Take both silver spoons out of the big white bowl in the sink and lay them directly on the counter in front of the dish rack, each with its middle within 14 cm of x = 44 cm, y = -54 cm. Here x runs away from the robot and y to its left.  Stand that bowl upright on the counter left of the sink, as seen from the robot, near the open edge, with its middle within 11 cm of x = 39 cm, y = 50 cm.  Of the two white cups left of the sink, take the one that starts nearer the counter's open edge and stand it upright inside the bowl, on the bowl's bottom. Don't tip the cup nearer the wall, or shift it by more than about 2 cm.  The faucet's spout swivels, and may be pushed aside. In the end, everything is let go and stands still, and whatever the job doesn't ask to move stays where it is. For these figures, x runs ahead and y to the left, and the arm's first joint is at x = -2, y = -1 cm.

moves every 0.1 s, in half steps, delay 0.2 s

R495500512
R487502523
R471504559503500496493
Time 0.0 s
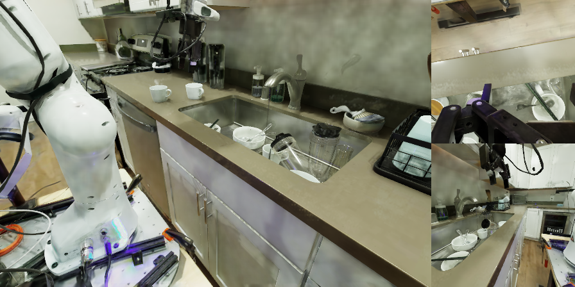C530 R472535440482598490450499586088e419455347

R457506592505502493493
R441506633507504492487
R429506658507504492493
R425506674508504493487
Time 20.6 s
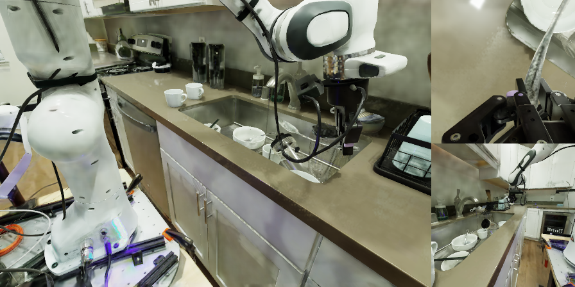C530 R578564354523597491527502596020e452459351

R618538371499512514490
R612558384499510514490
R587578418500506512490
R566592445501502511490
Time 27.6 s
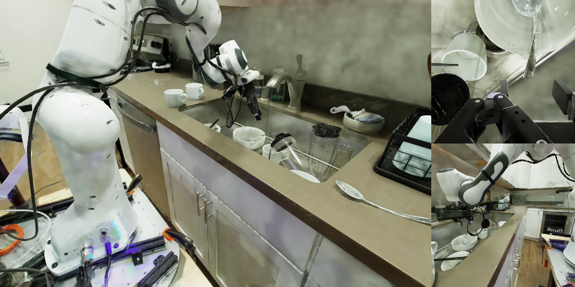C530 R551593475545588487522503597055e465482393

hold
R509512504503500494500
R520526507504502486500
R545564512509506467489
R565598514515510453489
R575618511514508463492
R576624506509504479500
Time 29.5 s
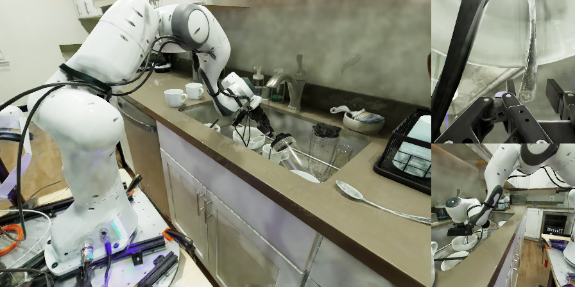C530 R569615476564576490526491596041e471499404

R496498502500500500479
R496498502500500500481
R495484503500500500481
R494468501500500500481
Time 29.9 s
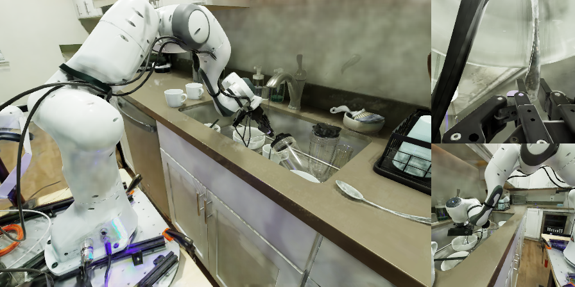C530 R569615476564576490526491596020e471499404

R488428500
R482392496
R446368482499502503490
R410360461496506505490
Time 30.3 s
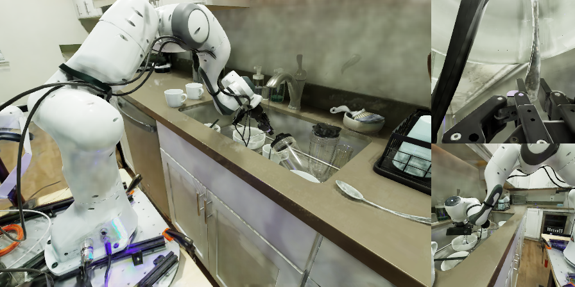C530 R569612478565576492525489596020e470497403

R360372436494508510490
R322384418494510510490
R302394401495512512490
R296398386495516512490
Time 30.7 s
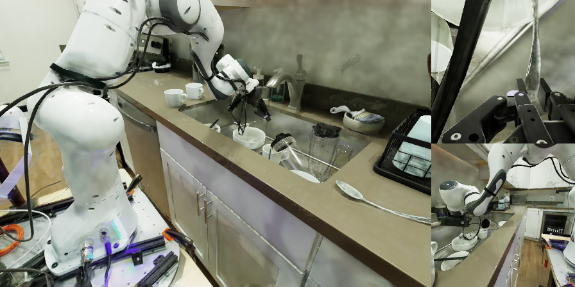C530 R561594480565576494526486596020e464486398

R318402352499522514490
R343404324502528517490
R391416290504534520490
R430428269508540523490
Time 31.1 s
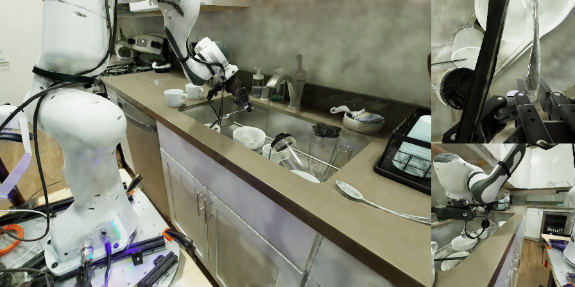C530 R537580471562578491531487594020e451470385

R467444258509542525490
R492456258510540526490
R510468266509532525490
R519476277510526522490
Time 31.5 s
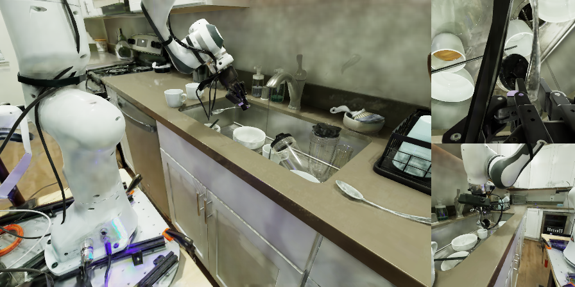C530 R532570444552584484550485586020e441459366

R527486293510518518490
R534492305509512516490
R544498314509508513490
R550502322509506513490
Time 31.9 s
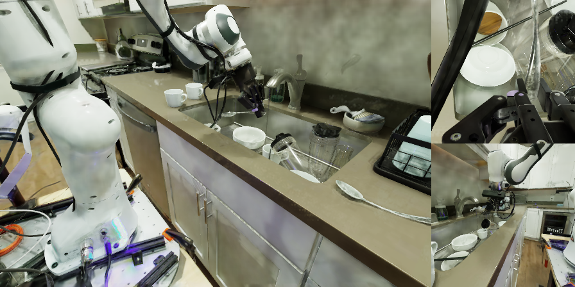C530 R541565412544587479563487577020e435456352

R557506327509506513490
R563508333509506511490
R566510338509504511490
R574510340509504511490
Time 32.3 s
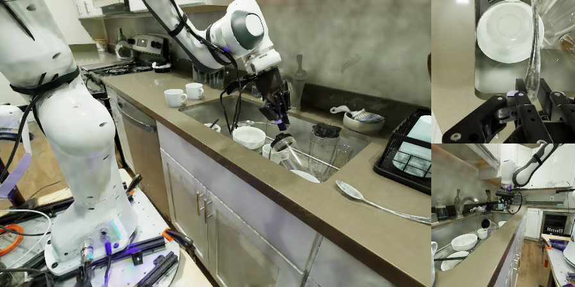C530 R553564384540589478567488573020e434456345

R582512343508504510490
R591512342505506509490
R597514341505506509490
R602514341505506509490
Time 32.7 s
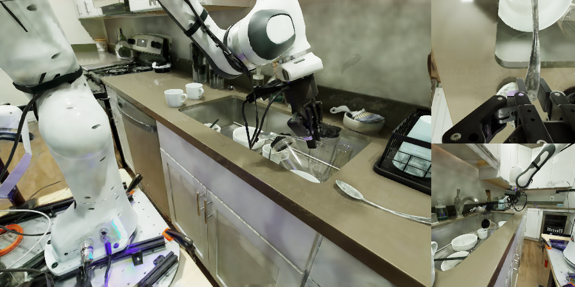C530 R564564359536591480570488570020e438456343

R606516341502506508490
R608518340501504506490
R602540353501504506490
R597560365501504506490
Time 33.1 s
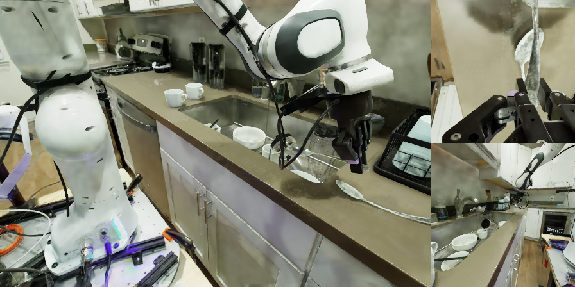C530 R578565334533593481573488567020e449459347

R577582400
R561594432
R542582468
R527562487
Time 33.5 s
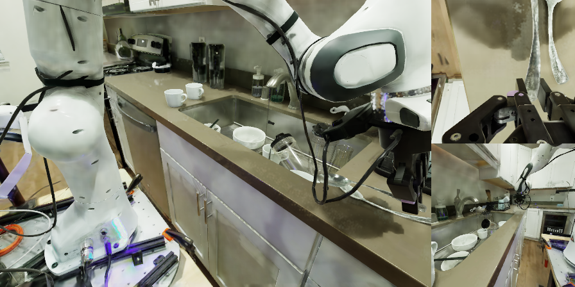C530 R590572314530593480575489565020e464465351

R515532498
R508510502
R502498504
R500494504
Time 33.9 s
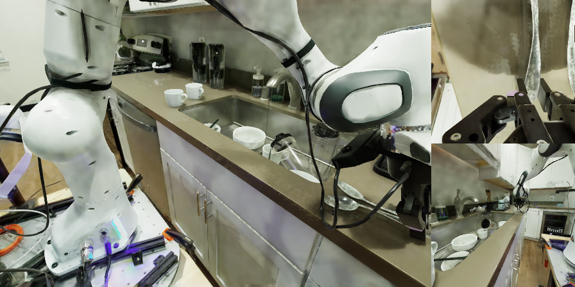C530 R594582310529593478575491565020e473470353

R497496504
R497498504
R495498503
R496498505
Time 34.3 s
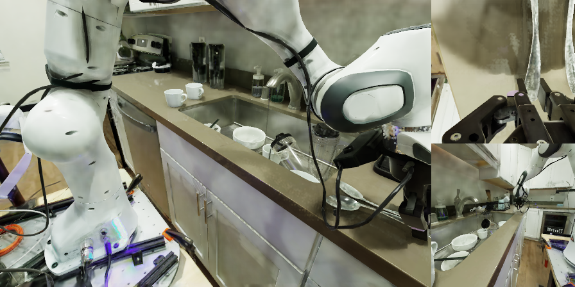C530 R595582310530593480575490565020e474471353

R496498505
R495498503
R495498503
R494498501
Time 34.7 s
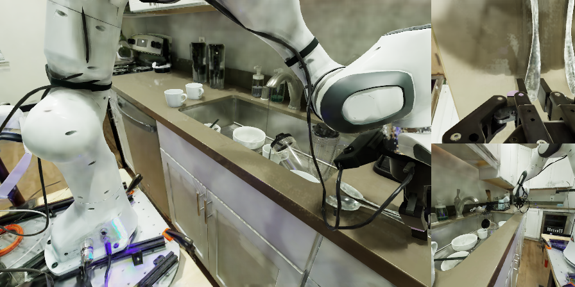C530 R595582311530593480575490565019e474471353

R494498501
R494498501
R494498501
R496500500
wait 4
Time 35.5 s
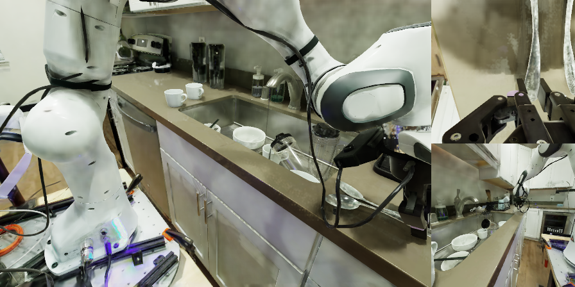C530 R594581311529594481575490565019e474470353

R498502501500500500523
R498500501500500500523
R498500501500500500523
R498500501500500500514
R497486504500500500505
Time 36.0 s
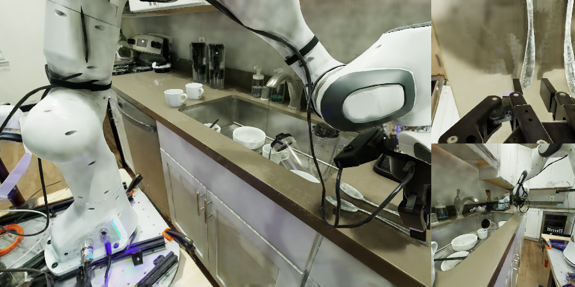C530 R594581311529594481575490565033e473470352

R496472505
R483434523
R473404538498498501500
R442408582496482505500
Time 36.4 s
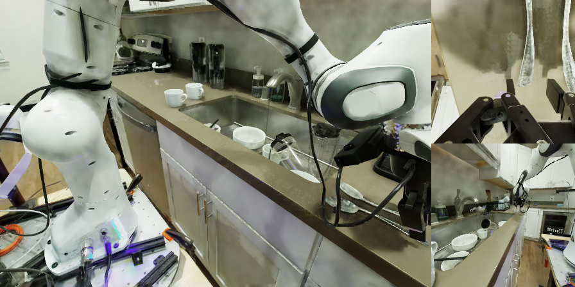C530 R594580311530594481575489565042e472469352

R415428620493468508500
R392464648495458512500
R381488661493456513500
R379502662493454513500
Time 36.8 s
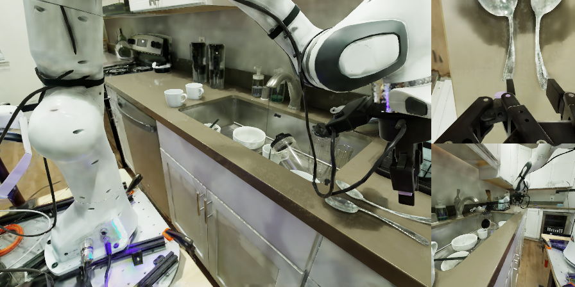C530 R589567323529594483567493574042e461463351

R381504661493454513500
R383504660495454512500
R385502657494454510500
R388500653494454510500
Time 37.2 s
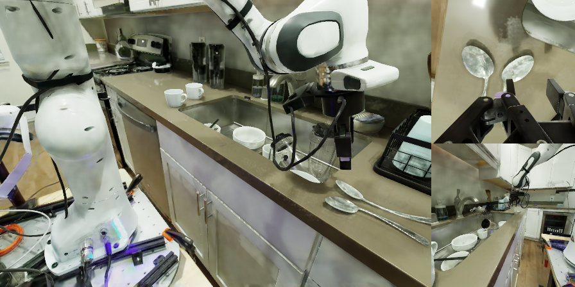C530 R572567349525596487546500589042e447458348

R390502652492454511500
R393502650492452511500
R396502651492450511500
R402504650491450509505
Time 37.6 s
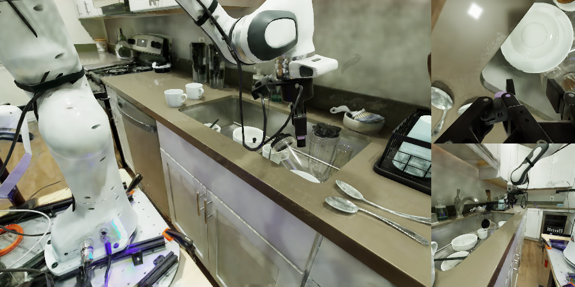C530 R555568374521597491522504597042e438456346

R406508652492450511505
R416514658492450511505
R424520665493450513500
R440530672493454513500
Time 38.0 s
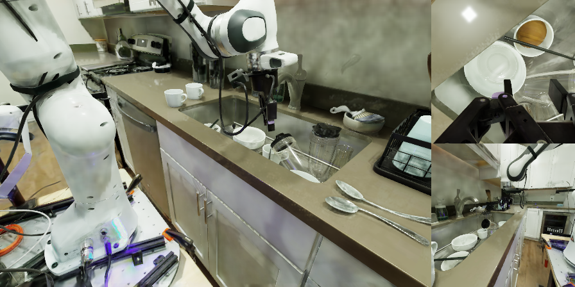C530 R539568398518598492495509600047e435456347

R457538679492458514500
R479550685493464513500
R493560691492470511500
R510570696492472511500
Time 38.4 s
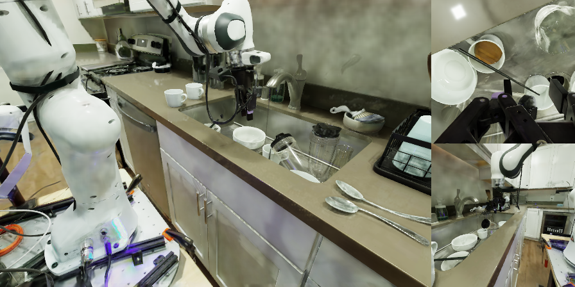C530 R526570423514599495470510595048e436456353

R519576700491474509500
R529582701491474509500
R532586704491476509500
R535590704491476509500
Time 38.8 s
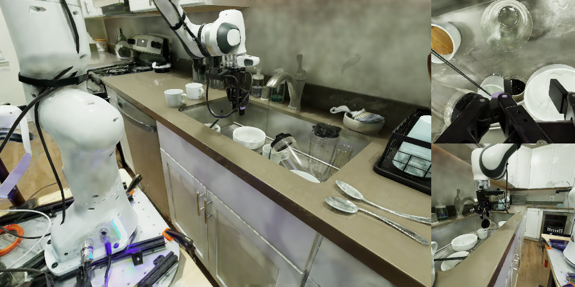C530 R522576446511599495456510589048e444460367

R536592706493476508500
R535586688493478508500
R534580669495482507500
R531562618496490505500
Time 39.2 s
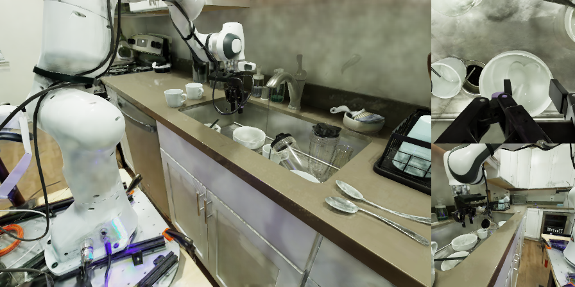C530 R523586475508599493442510581048e455473388

R527546574
R522532540
R516522525
R512518518
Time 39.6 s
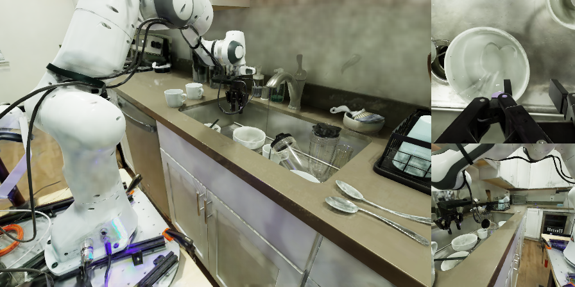C530 R525592491506600492436509576048e461485400

R510520515
R509520511
R508518510
R505510504
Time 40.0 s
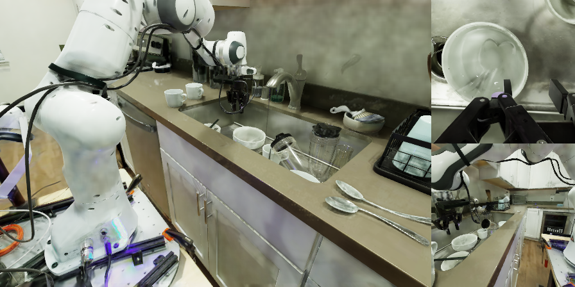C530 R526593492505600492436509576048e462488401

hold
R500496500
R499492498
R498494496
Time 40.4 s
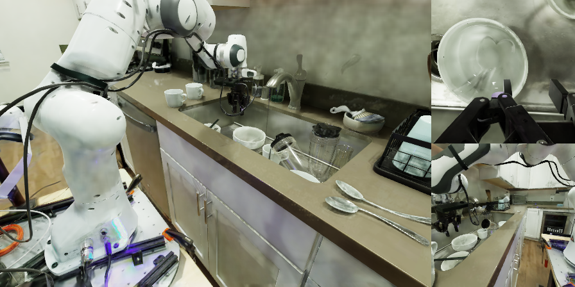C530 R527595494505600492436510577048e463490403

R497496495
R497498495
R497498495
R497498495
R497498495
R497498495
R497498495
R497498495
R497498495
R497498495
R498498496
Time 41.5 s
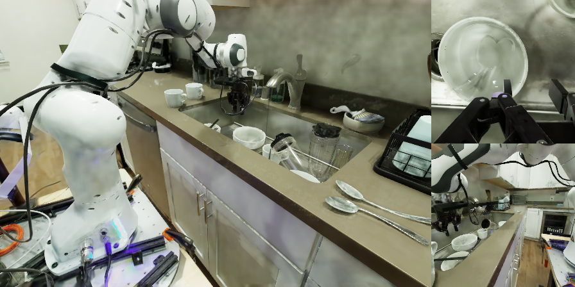C530 R527595494506599492436510577048e462490403

hold
hold
hold
hold
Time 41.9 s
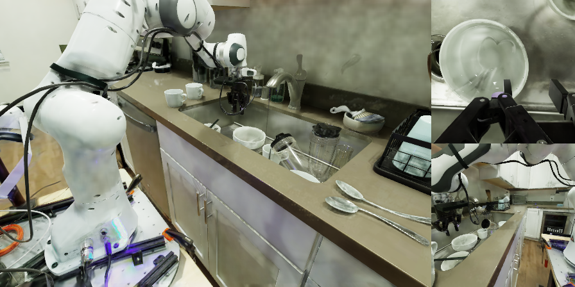C530 R527594493505599491437510577048e462489403

hold
R503518505
R504532507
R506578515
R511618524
R514646526
R517658527
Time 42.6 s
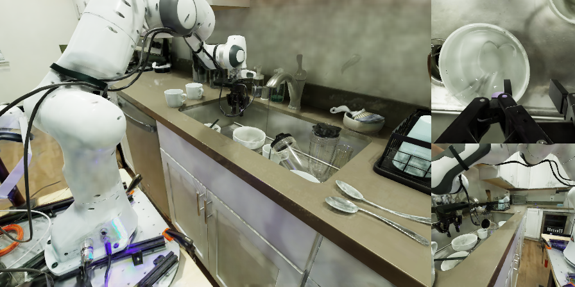C530 R526598492505599490437511577048e463491404

R520628523
R522594524504498495500
R523550526504498495500
R522524527504498495500
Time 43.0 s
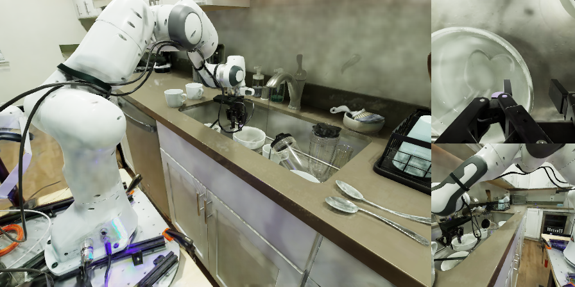C530 R525618492504599490437510577048e465499408

R521510525504498495500
R520508523504498495500
R519510522
R517512518
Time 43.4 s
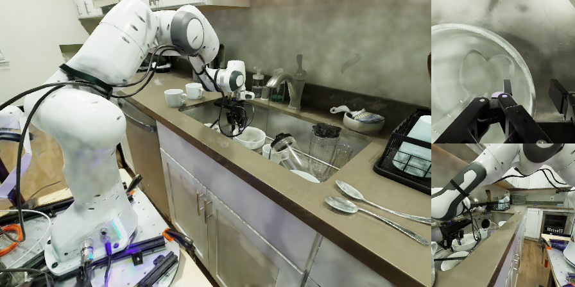C530 R526621493504599490437510577048e466502409

R512514514501498497460
R508510507501498497460
R506504503499498498460
R503498501499498498465
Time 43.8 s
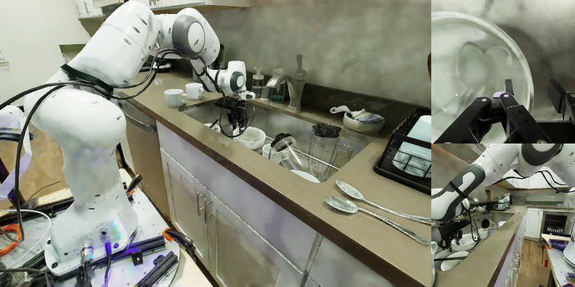C530 R528622495505600492437510577040e467503410

R499494498500500500475
R498494496500500500484
R493478499500500500492
R493464499500498500492
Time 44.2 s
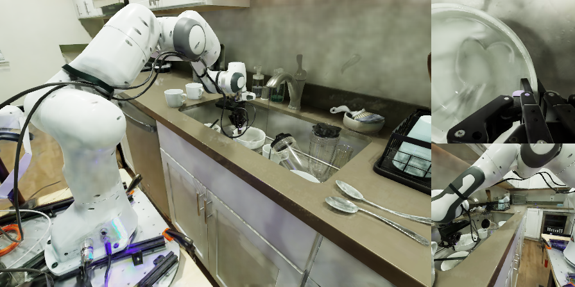C530 R529623496506599492436510576009e467505410

R488420502500494500492
R484376504500492500492
R472330504498488501492
R463296495496486500492
R440282490496480500492
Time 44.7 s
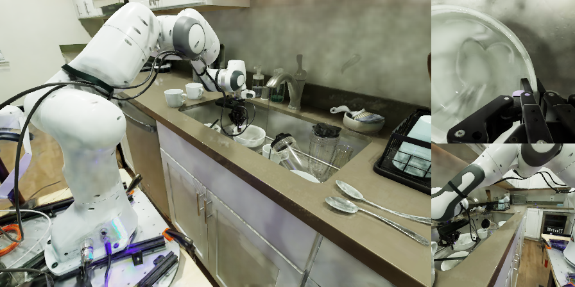C530 R529619498507600493436509576009e466503409

R420284483495474498492
R392302477493470499492
R372320468493468499492
R360332461493468499492
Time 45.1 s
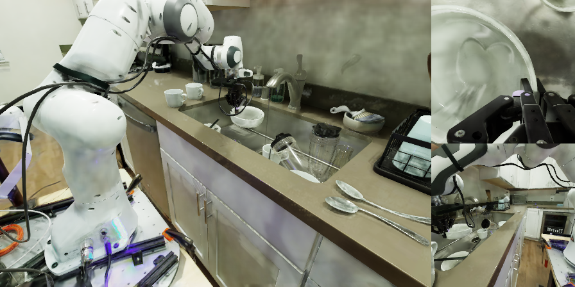C530 R523594502508600495430509571009e461492405

R356338458492466498492
R355340457494466497492
R356342458494466497492
R350356464495466496492
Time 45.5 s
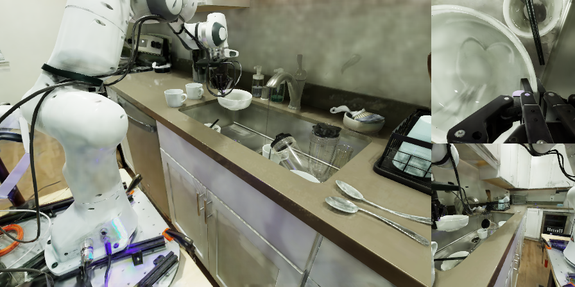C530 R507576503508600495422509561009e454481400

R345370471495464496492
R337396482494468494492
R333416491494470494492
R333442503494472494492
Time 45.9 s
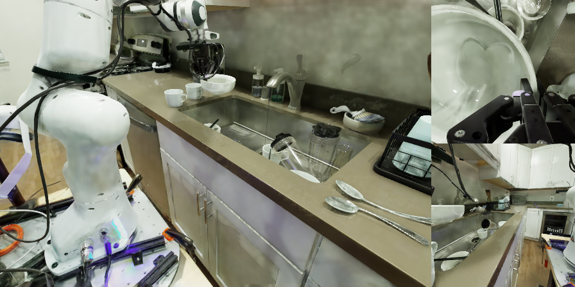C530 R482556505509600496412510547009e444472393

R333458512497476495492
R337468519497480495492
R341472526497482495492
R342474532496482493492
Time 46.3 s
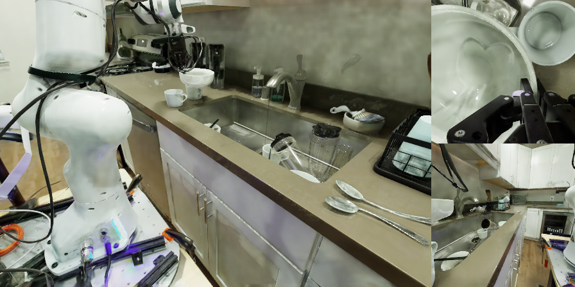C530 R456551509510599497406511534009e437470393

R342474541497482495492
R342474548499482494492
R342474553499482494492
R342474553497482495492
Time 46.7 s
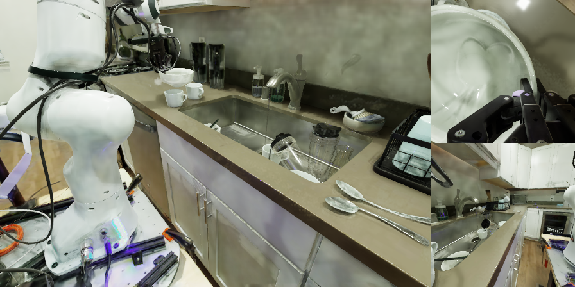C530 R430552515511599497404512524009e431473397

R343476555497482495492
R369500547498484496492
R394524540498488496492
R442556523498492496492
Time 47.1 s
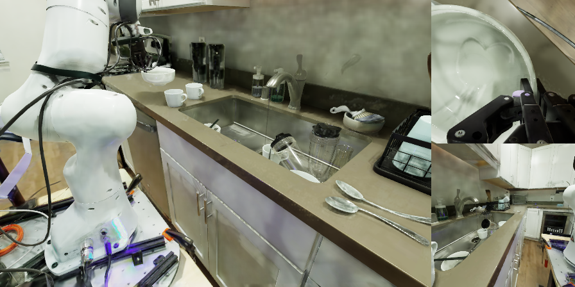C530 R406553522513599498402513514009e424481406

R477574508
R501576502
R510572497
R510548490
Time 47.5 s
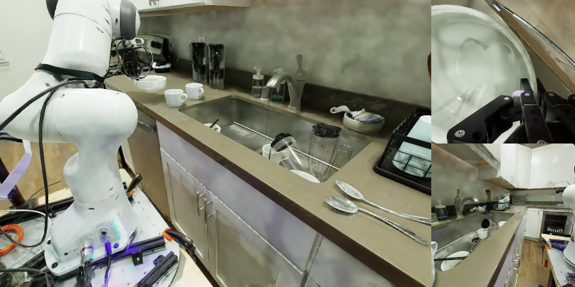C530 R395564526513599497401513509009e419489413

R508524486
R505502484
R504502482
R504502482
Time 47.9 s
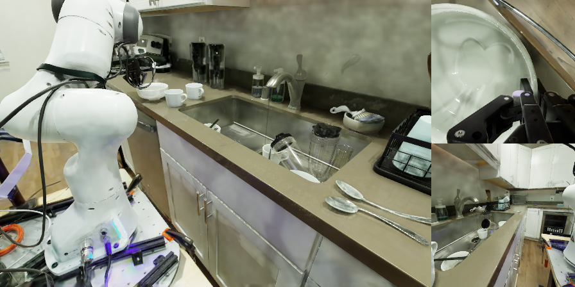C530 R396575527514599497401514509009e420492415

R504502482
R504502482
R504502482
R504502482
R502504483
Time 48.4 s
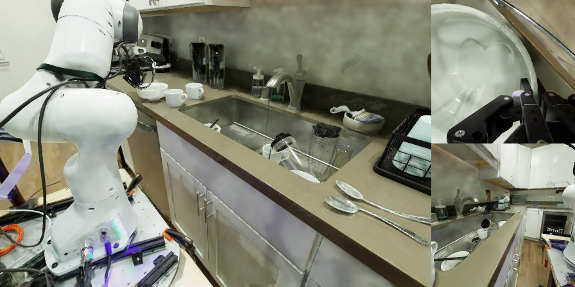C530 R396575527514599498401514509009e420491414

R502506483
R503506485
R502504487
R501504493
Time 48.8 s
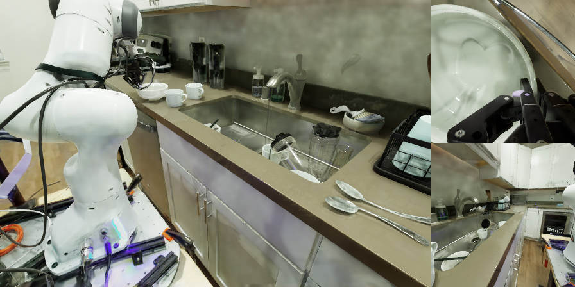C530 R396575526514599499401514509009e421489413

R500502496
hold
hold
R499502498498502501532
